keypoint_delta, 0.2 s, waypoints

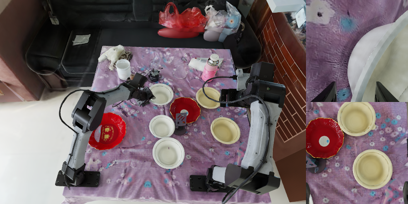R 326 630 413, 1 88 48, 100 1 -3, 98. L -8 910 600, 52 81 27, 71 -59 39, 42. Camera 948, 0 84 54, 100 0 0

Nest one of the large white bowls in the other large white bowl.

R499509504542502495462496505 L500500500475521485526479513
